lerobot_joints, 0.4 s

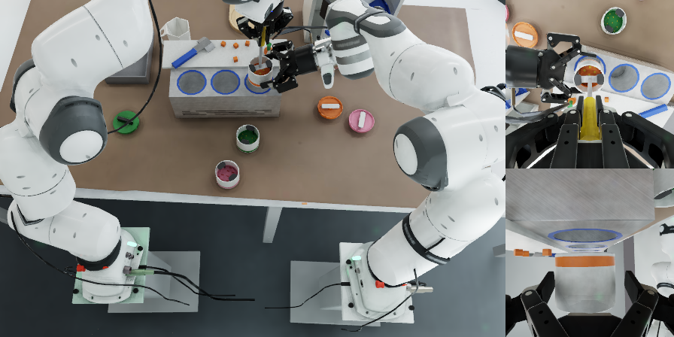R joints 30 7 -12 -126 82 114 52, 476 -19 173, -9 91 -39, -100 -9 1, 87. L joints -17 16 -38 -77 15 91 110, 471 -23 320, 8 3 -100, -33 94 0, 18. Camera -187 -27 1094, 37 1 -93, 6 -100 1
{"right_j1.pos": 29.9, "right_j2.pos": 6.9, "right_j3.pos": -11.6, "right_j4.pos": -126.0, "right_j5.pos": 82.1, "right_j6.pos": 113.7, "right_j7.pos": 52.4, "right_grip.pos": 99, "left_j1.pos": -17.3, "left_j2.pos": 16.0, "left_j3.pos": -38.1, "left_j4.pos": -76.6, "left_j5.pos": 14.9, "left_j6.pos": 91.3, "left_j7.pos": 109.9, "left_grip.pos": 20}

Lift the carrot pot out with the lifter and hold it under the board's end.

{"right_j1.pos": 29.8, "right_j2.pos": 7.1, "right_j3.pos": -11.0, "right_j4.pos": -125.8, "right_j5.pos": 82.3, "right_j6.pos": 115.2, "right_j7.pos": 52.3, "right_grip.pos": 100, "left_j1.pos": -17.3, "left_j2.pos": 16.0, "left_j3.pos": -38.1, "left_j4.pos": -76.6, "left_j5.pos": 14.9, "left_j6.pos": 91.3, "left_j7.pos": 109.9, "left_grip.pos": 0}
